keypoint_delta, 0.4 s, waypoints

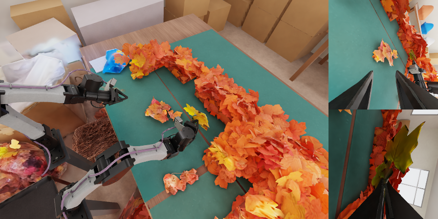R 167 715 379, 56 24 79, 6 -97 25, 1. L -224 664 495, 74 60 31, 67 -71 -23, 42. Camera 838, 0 84 54, 100 0 0

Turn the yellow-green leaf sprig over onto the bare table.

R517547503526514470522525474 L535542504513462505532481484
